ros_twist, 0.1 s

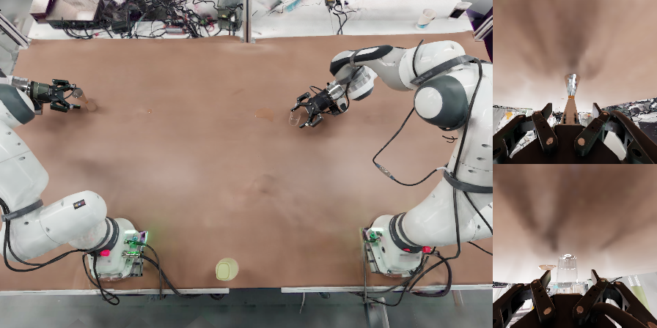R 489 -198 42, -29 76 -58, -94 -34 2, 85. L 587 755 77, 15 -80 -58, 98 20 -3, 85. Camera -84 22 1047, 34 0 -94, -1 -100 0

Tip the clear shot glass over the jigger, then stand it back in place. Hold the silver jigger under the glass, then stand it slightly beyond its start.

right_twist: {linear: {x: 0.000, y: 0.003, z: -0.003}, angular: {x: -0.05, y: 0.00, z: 0.03}}
right_gripper: {position: 0.085}
left_twist: {linear: {x: 0.000, y: 0.000, z: 0.000}, angular: {x: 0.00, y: 0.00, z: 0.00}}
left_gripper: {position: 0.085}
